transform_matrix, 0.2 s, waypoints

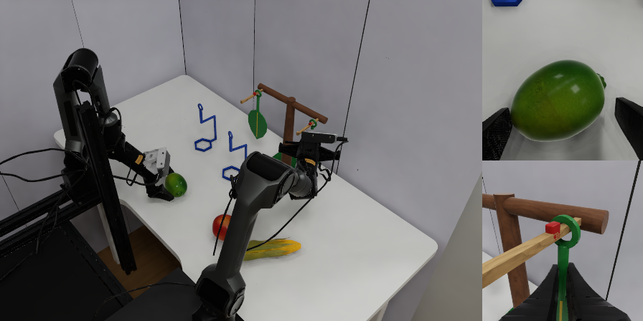R 507 -119 220, 82 58 -5, 58 -82 0, 8. L 190 155 37, 49 -38 -79, -62 -78 -1, 100. Camera -341 -748 1080, 50 54 -68, 74 -68 0
right matrix: 0.043 0.577 0.816 0.507 0.030 -0.817 0.576 -0.119 0.999 0.000 -0.053 0.220; gripper: 0.008
left matrix: 0.613 -0.621 0.488 0.190 -0.495 -0.784 -0.375 0.155 0.616 -0.011 -0.788 0.037; gripper: 0.100

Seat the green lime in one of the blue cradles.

right matrix: 0.043 0.577 0.816 0.507 0.031 -0.817 0.576 -0.119 0.999 0.001 -0.053 0.220; gripper: 0.000
left matrix: 0.608 -0.616 0.500 0.199 -0.482 -0.787 -0.384 0.150 0.631 -0.007 -0.776 0.034
